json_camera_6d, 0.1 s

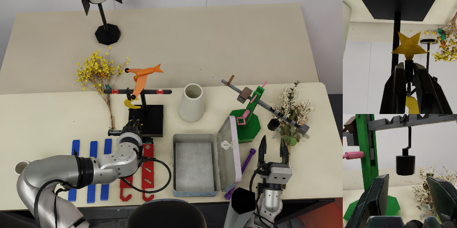R 279 72 811, 11 -97 22, 99 11 -5, 42. L -102 24 827, 3 -52 86, -100 2 5, 8. Camera 864, -1 -46 -89
{"right": {"position": [0.279, 0.072, 0.811], "rotation": [-0.021, -0.223, -0.975, 0.993, 0.105, -0.045], "gripper": 0.042}, "left": {"position": [-0.102, 0.024, 0.827], "rotation": [0.043, 0.856, 0.515, -0.999, 0.020, 0.051], "gripper": 0.008}}

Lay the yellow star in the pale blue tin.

{"right": {"position": [0.280, 0.072, 0.811], "rotation": [-0.021, -0.224, -0.974, 0.993, 0.106, -0.046], "gripper": 0.042}, "left": {"position": [-0.087, 0.027, 0.823], "rotation": [0.224, 0.885, 0.409, -0.974, 0.191, 0.120], "gripper": 0.000}}
